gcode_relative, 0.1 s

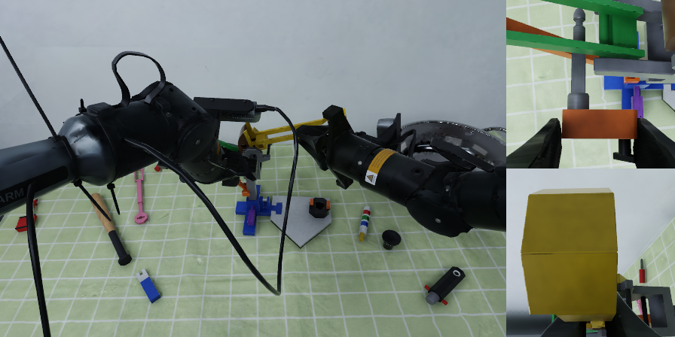R 409 -53 223, 77 60 -19, -5 -25 -97, 9. L 379 96 174, 50 -3 -87, -13 -99 -4, 40. Camera 13 14 547, 71 4 -70, 0 -100 -7

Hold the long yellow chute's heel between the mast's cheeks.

T1 G91 G1 X0.0 Y0.0 Z0.0 A0.0 B0.0 C0.0 S0.0
T2 G91 G1 X2.8 Y-0.2 Z0.9 A0.0 B0.0 C0.0 S0.0
